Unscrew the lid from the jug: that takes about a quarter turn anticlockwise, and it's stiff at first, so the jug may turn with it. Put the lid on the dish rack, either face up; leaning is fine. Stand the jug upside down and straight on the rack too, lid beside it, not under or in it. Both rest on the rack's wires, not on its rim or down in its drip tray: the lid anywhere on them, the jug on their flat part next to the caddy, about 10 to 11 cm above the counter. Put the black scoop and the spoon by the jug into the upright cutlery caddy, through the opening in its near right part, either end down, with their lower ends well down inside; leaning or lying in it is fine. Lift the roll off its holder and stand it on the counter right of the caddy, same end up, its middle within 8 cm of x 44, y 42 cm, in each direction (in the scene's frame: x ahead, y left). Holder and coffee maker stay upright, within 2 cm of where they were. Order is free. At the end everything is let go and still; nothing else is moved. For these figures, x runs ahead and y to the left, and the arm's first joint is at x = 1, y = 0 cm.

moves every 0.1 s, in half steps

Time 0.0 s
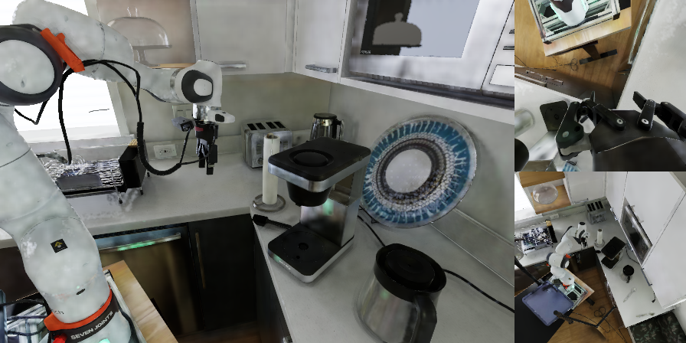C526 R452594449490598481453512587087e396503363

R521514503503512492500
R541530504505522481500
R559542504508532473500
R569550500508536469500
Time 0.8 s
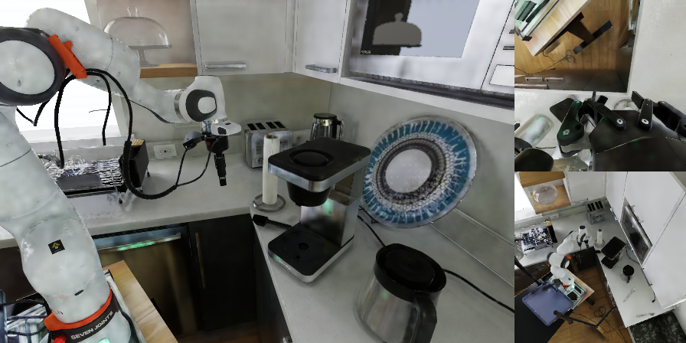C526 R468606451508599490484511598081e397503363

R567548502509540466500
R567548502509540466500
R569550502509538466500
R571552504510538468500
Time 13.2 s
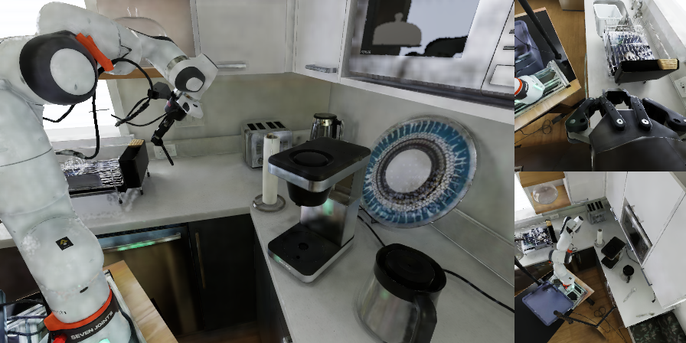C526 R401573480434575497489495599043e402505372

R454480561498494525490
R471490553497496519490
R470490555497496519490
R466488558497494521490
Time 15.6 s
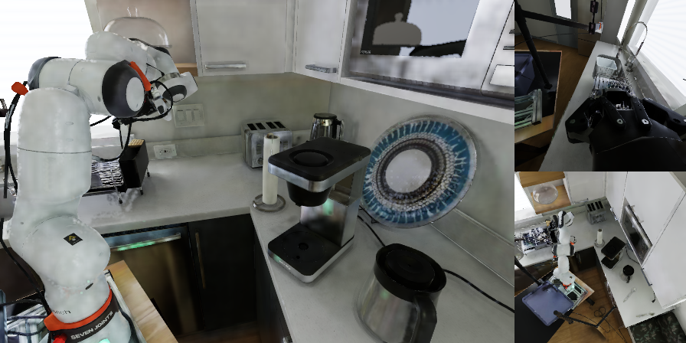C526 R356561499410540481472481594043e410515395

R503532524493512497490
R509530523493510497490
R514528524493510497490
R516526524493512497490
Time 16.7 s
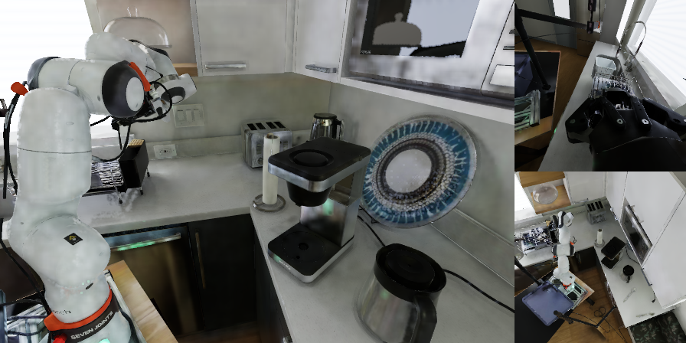C526 R355562500410540482473481595043e409515395

R515524520493508497490
R514518512493506497490
R511512506495504497490
R509506505
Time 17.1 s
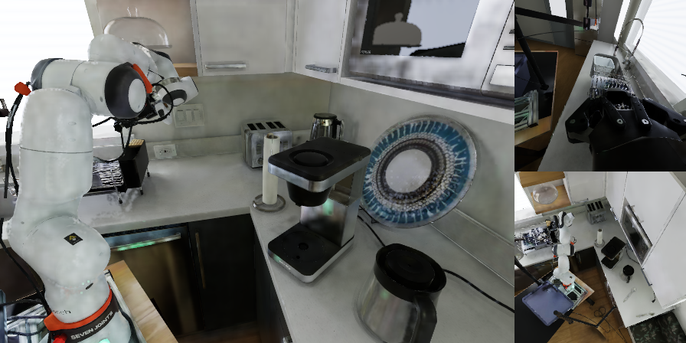C526 R356565502410540484475482595043e410515396

R508504503
R508504501
R508504501
R508504501
R508504501
R508504501
R506502499
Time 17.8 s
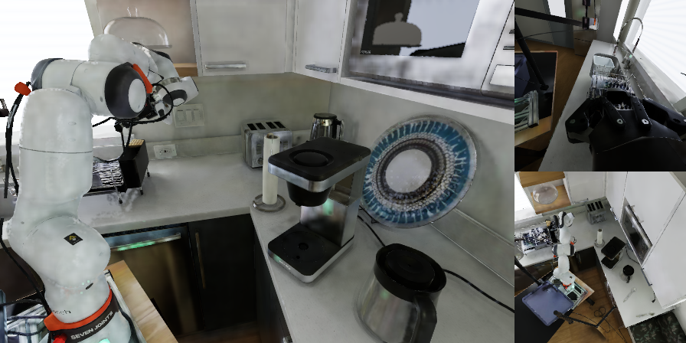C526 R356565502410540484476483596043e410515396

R506502499
R504502499
R504502499
R504502499
R504502497
R504502497
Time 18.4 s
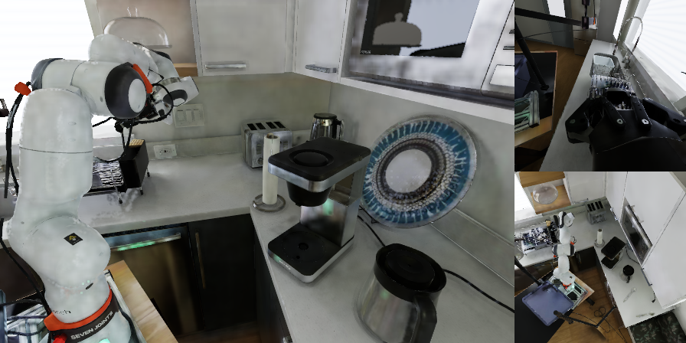C526 R357565502410540484476484596043e410516396

hold
hold
R501526504
R499552508
R497574510
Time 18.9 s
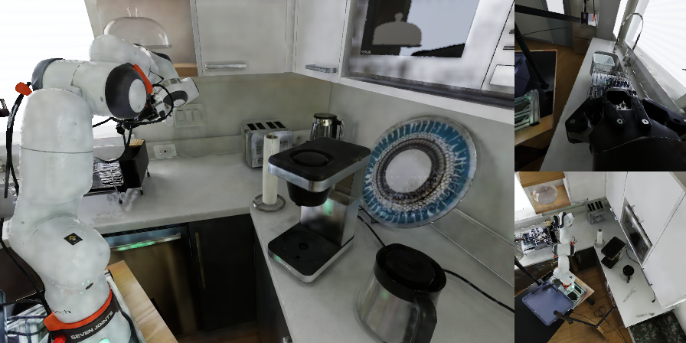C526 R357568503410542485477485596043e410516397

R494588513
R490594514
R488594514
R486586512505496503490
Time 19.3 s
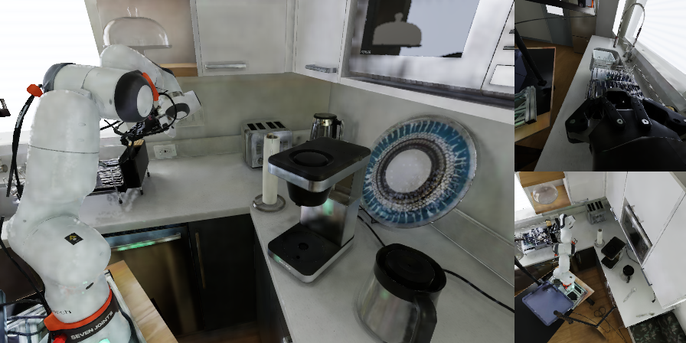C526 R357581505410541485478486596043e412519400

R488576512504496501490
R489564510504496501490
R491542507504496501490
R491534505504496501490
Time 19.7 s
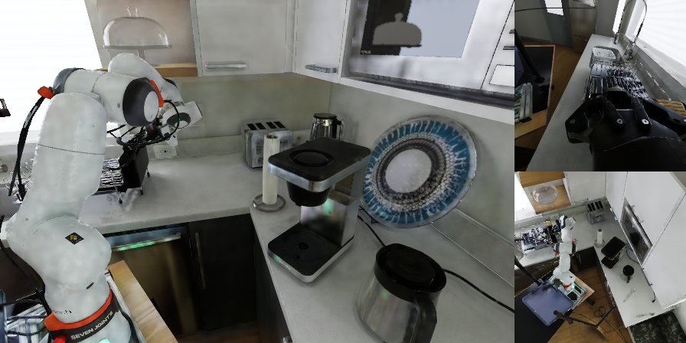C526 R357590506410541485478486597043e413522404

R493530505504496501490
R493530505506496501490
R491530505506496501490
R490530503
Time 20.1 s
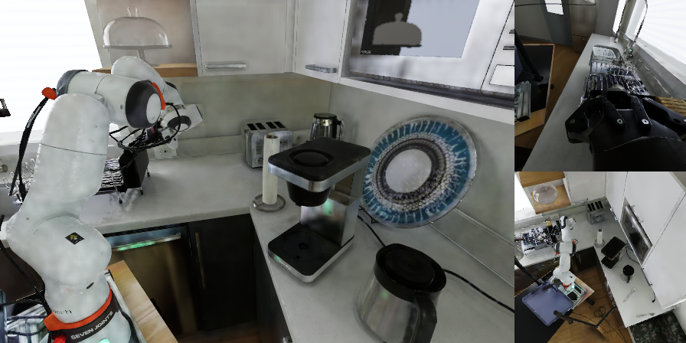C526 R357593507410540485477486596043e414523405

R490528503
R492528503
R492526503
R492520501
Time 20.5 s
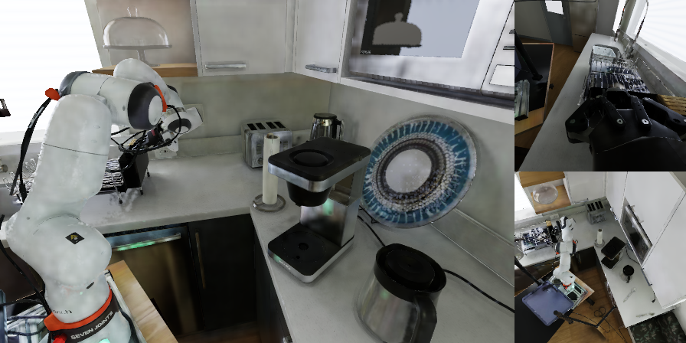C526 R357596507410540485477486596043e414524406

R492514501
R494510501
R494508501
R494508501
R494508501
R494508501
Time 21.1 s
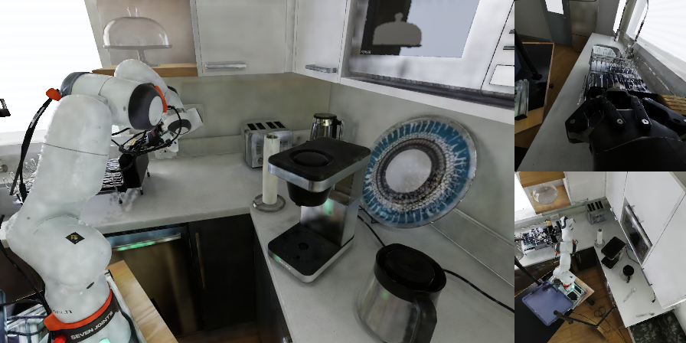C526 R356597507410540485477485596043e414524406

R494508501
R496506501
R498504500
hold
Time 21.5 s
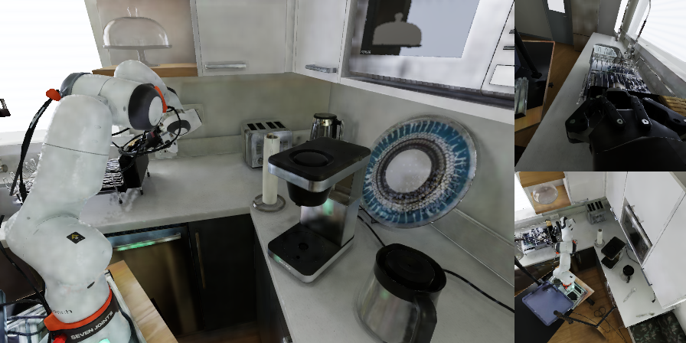C526 R356598507410541484476484596043e414524407

hold
R502498502498500500516
R500498502498500500516
R500498502498500500516
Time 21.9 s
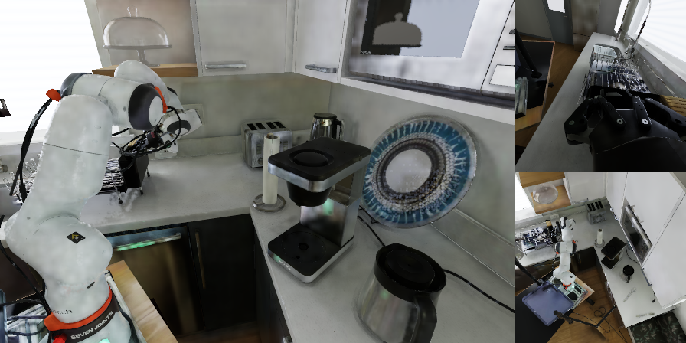C526 R356598507410541484476484596053e414524407

R500498502498500500510
hold
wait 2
R500496502
R500496502
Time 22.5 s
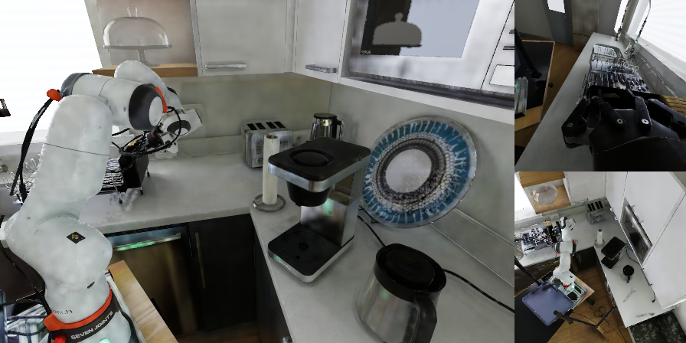C526 R356598507410541484476484596059e414525407

hold
hold
hold
hold
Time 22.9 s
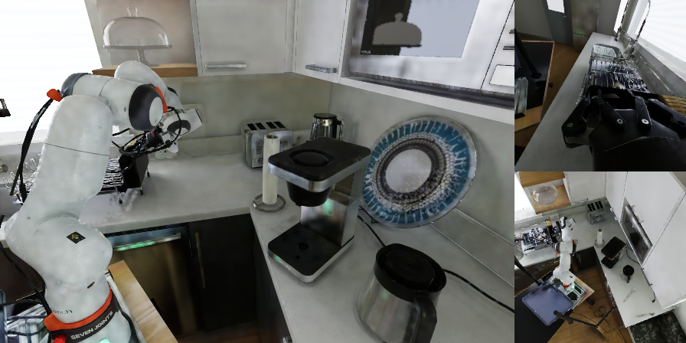C526 R356598508410541484476484596059e414525407

hold
hold
R499498496
R501498496
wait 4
R525472502
R550446507
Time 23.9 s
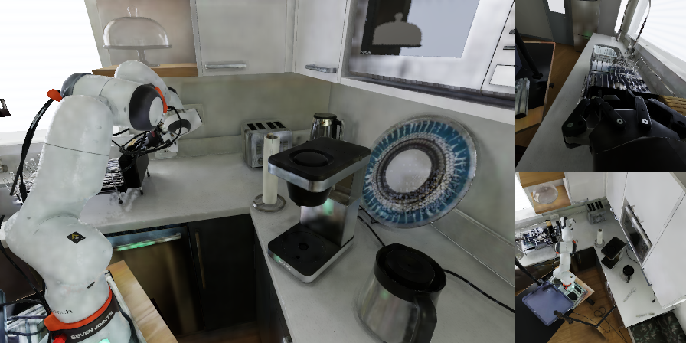C526 R357596507410540483475485596059e414525407

R576426507504496497500
R593418503505494495500
R594436480513482490500
R590456463518472485500
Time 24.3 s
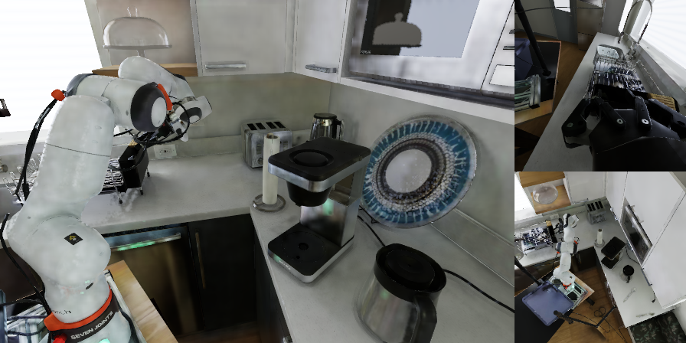C526 R370586507413544479470483594059e417525406

R558476465517474489500
R553486460521468489500
R554492452522462487500
R565494444526456484500
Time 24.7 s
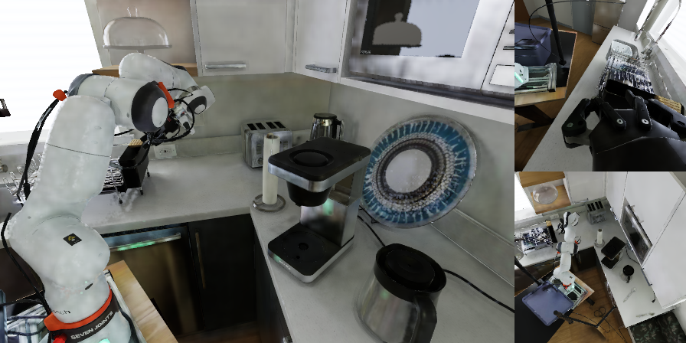C526 R379585500421553469453480586059e418525406

R572490441528454486500
R576488440530454485500
R576486438532452485500
R576486436532452483500
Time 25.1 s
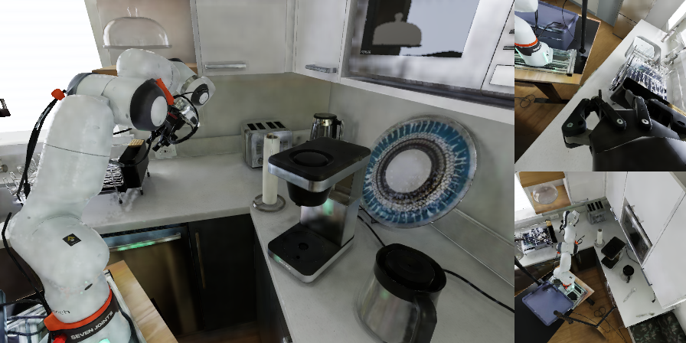C526 R391585491435564459433476570059e418524404

R573484433532452483500
R571484431530450484500
R570486427530450484500
R570492423530450484495
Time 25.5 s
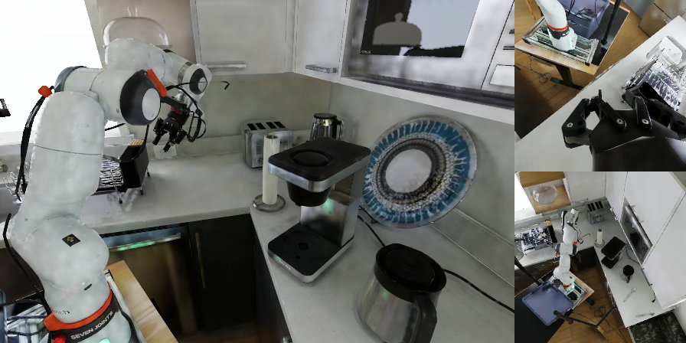C526 R404583484453576455416476549058e415519400

R567494419528448484495
R567496418528448484500
R567500419530450484500
R544504441525462488500
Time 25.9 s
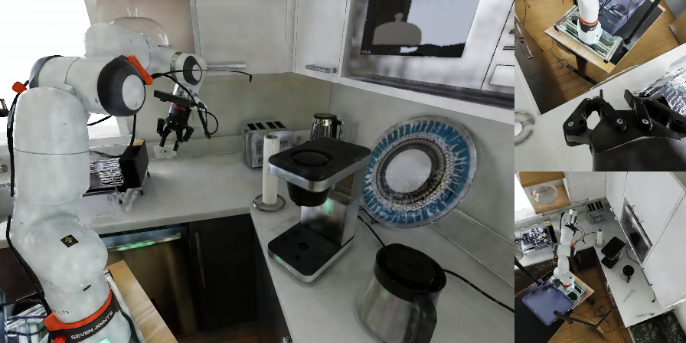C526 R414581475469583454406480528054e412514392

R545508437525466488500
R551510434527464488500
R550514438525466488500
R554512429524468486500
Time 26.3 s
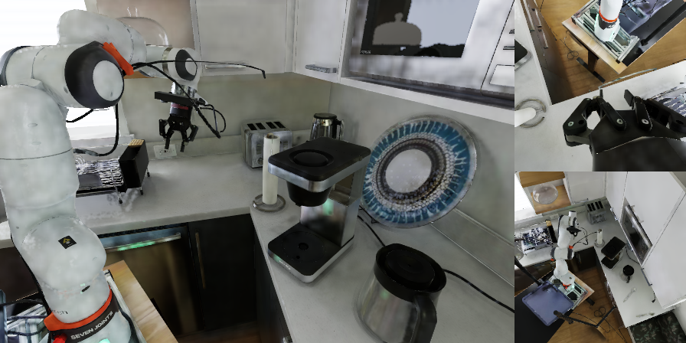C526 R422580468480589459402484512054e407509383

R558512425524468486500
R563514418526468484500
R545514433521474489500
R544514429521478489500
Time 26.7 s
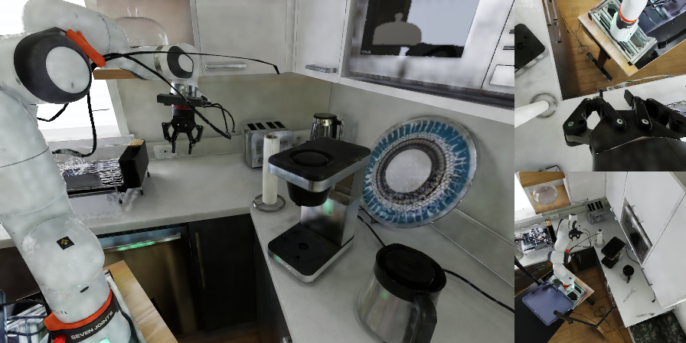C526 R432580458491593465400490499054e399504370

R548516428520480487500
R557518423520482487500
R547518433519484489500
R546518429517488489500
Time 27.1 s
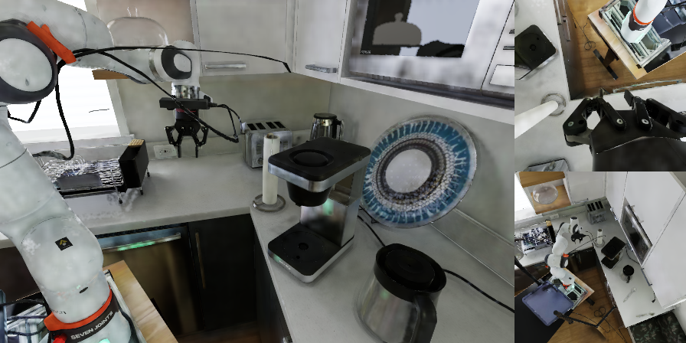C526 R440580449497596472400496494054e393503360

R548520426517492489500
R553520420517494489500
R543520433515494492500
R543520431515498492500
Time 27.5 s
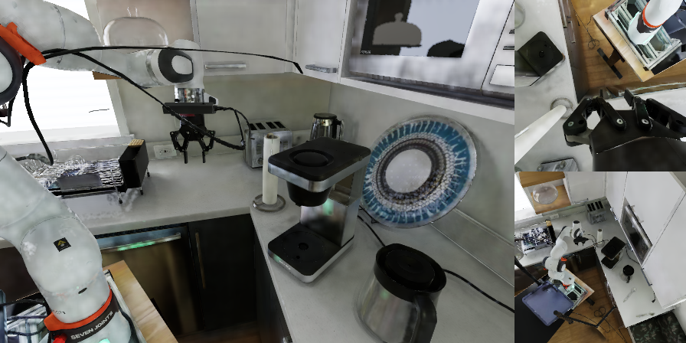C526 R448581440500597476400499495054e387503353

R544522429515500492500
R551522422515504492500
R541520433513502492500
R541520431513506492500
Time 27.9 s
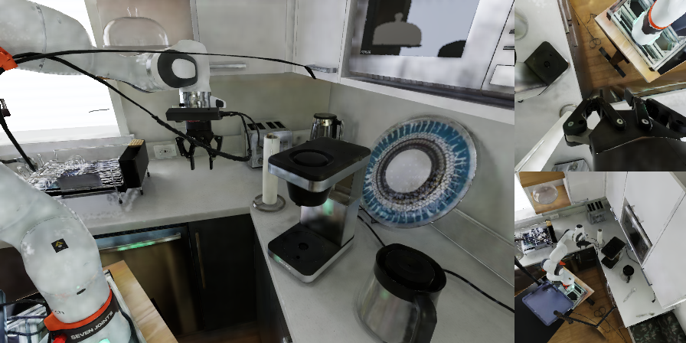C526 R456582430501598480400501501054e383504347

R542522429513508492500
R547524422513510494500
R539522436511506494500
R541520435511506494500
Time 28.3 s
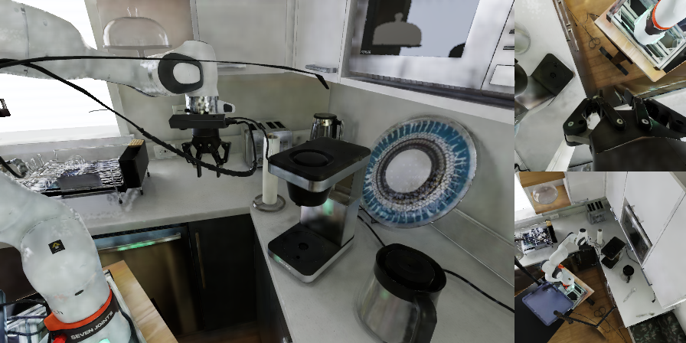C526 R463583419501599484401502510054e380505343

R543520435511508492500
R548522426513510492500
R540520440511506492500
R539520436511506494500
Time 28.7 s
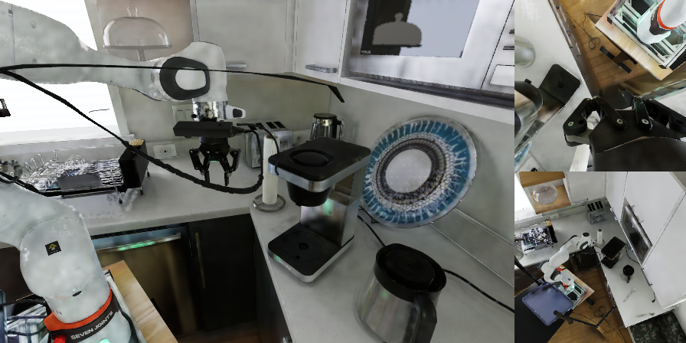C526 R470584410500599487402503519054e378506340

R541520435511508492500
R548522428513510492500
R540520440511506492500
R539520438511506492500
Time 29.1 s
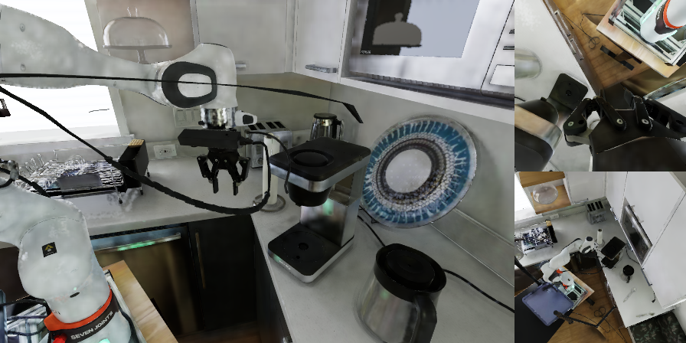C526 R477585400500600491404503528054e377507339

R543518437511508492500
R548520430511510492500
R540518444511506492500
R540518442511506492500
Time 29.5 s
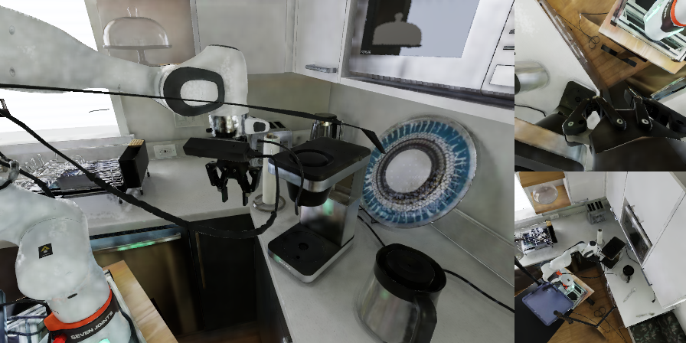C526 R484586390501600495407503537054e376507338

R544520439511508492500
R551520432511510492500
R542520443509508493500
R544520443507508493500
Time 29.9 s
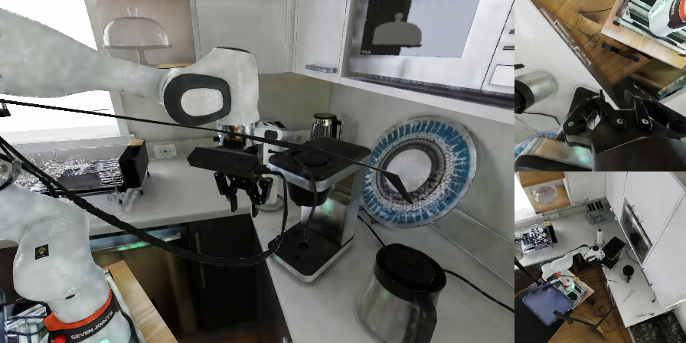C526 R490587379502600499411502545054e376507338

R548522442507508493500
R557522435507510493500
R549518446507506493500
R552516444507506493500
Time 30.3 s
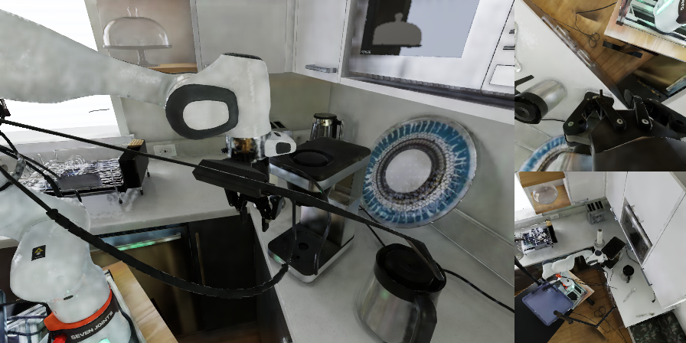C526 R496590370503600502415502553054e378506339

R558514441507508493500
R563514434509510493500
R555512446507506493500
R555514446507506493500
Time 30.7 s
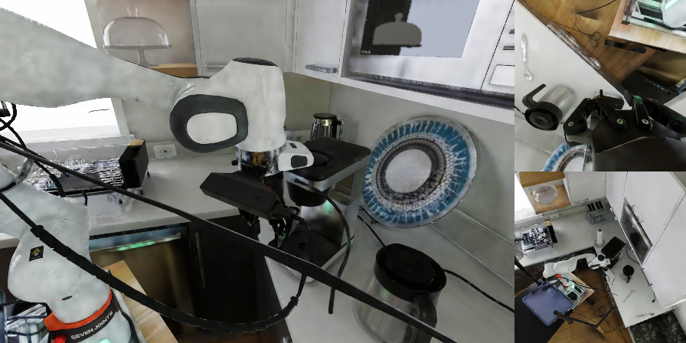C526 R503591359505600504420502560054e382505339

R557516445509506493500
R562518438511508492500
R553516450511504492500
R555516449511504492500
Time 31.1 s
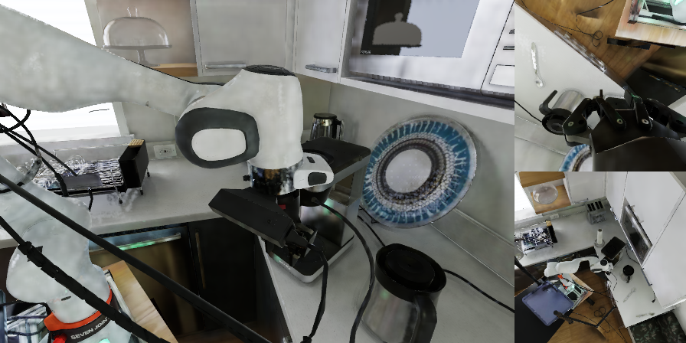C526 R510593349507600506424502565054e386505340

R557516447513504492500
R562518440513504490500
R554516452511502490500
R555518448511502490500
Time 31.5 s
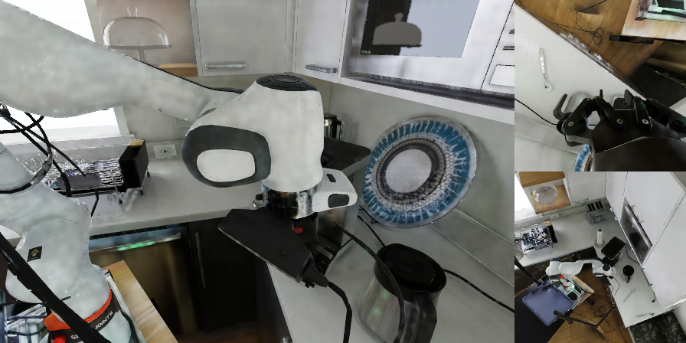C526 R516595339510599510427500569054e392504341

R557520445511502490500
R561522434512502488500
R553520446510500488500
R554522444508500489500
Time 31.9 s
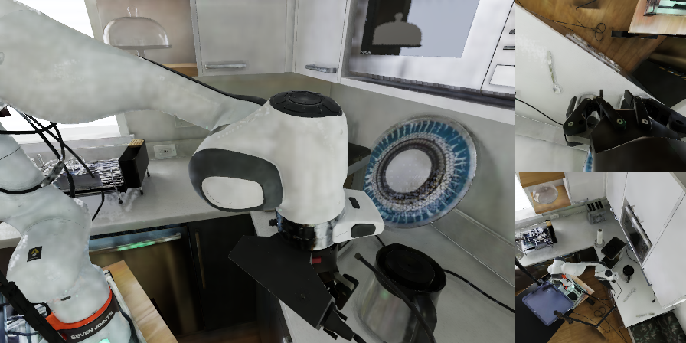C526 R522597329513598514430499571054e399504342

R558522441510500488500
R563524432510500486500
R554522442508498487500
R556524437506498487500
